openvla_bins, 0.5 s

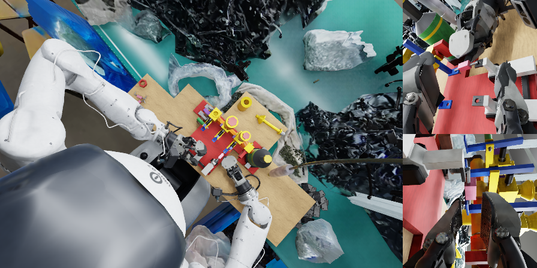R 98 100 857, -52 -85 7, 4 -10 -99, 18. L -5 88 806, 86 51 5, -45 71 54, 57. Camera 985, 0 -8 -100

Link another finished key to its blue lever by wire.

138 145 119 108 140 127 37 125 120 126 168 92 161 42
